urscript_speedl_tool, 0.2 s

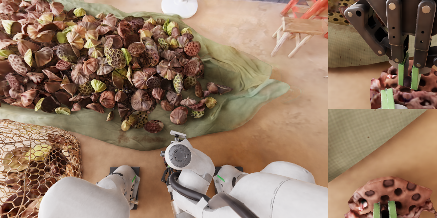R 47 726 -47, -1 100 -7, 98 -1 -19, 10. L 28 731 -86, -28 39 88, 95 0 30, 0. Camera 779, 0 95 32, 100 0 0

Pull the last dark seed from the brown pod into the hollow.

speedl(in_tool([-0.005, -0.004, -0.070, 0.00, 0.00, 0.00]), a=5) # right
rq_move(255) # right
speedl(in_tool([-0.004, 0.001, -0.001, 0.00, 0.00, 0.00]), a=5) # left
rq_move(254) # left
